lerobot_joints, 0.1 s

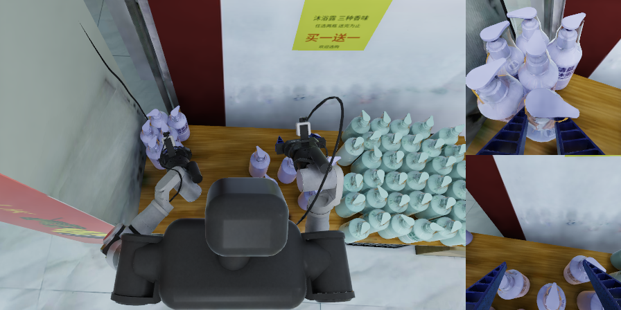R joints -11 -8 -7 -137 -15 88 -92, 438 -224 354, 79 12 -60, 15 -99 -1, 103. L joints -16 27 -34 -104 -21 71 20, 458 235 190, 74 27 -61, 34 -94 0, 32. Camera -40 3 1474, 34 -1 -94, -1 -100 0
{"right_j1.pos": -10.8, "right_j2.pos": -8.1, "right_j3.pos": -6.9, "right_j4.pos": -137.5, "right_j5.pos": -15.0, "right_j6.pos": 87.7, "right_j7.pos": -92.0, "right_grip.pos": 100, "left_j1.pos": -15.8, "left_j2.pos": 27.1, "left_j3.pos": -34.1, "left_j4.pos": -103.8, "left_j5.pos": -20.7, "left_j6.pos": 70.9, "left_j7.pos": 20.4, "left_grip.pos": 31}

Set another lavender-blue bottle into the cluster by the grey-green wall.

{"right_j1.pos": -10.8, "right_j2.pos": -8.1, "right_j3.pos": -6.9, "right_j4.pos": -137.5, "right_j5.pos": -15.0, "right_j6.pos": 87.7, "right_j7.pos": -92.0, "right_grip.pos": 100, "left_j1.pos": -15.6, "left_j2.pos": 27.3, "left_j3.pos": -34.1, "left_j4.pos": -102.9, "left_j5.pos": -20.7, "left_j6.pos": 70.1, "left_j7.pos": 20.1, "left_grip.pos": 0}
